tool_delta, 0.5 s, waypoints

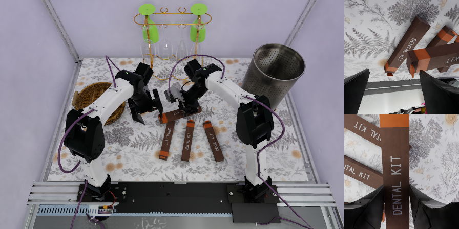R 44 831 498, -58 79 -20, -31 2 95, 34. L -91 818 462, 23 97 8, 93 -24 27, 80. Camera 943, 0 86 50, 100 1 0

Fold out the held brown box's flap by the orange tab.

R498501501501499501466 L500486504501498499500
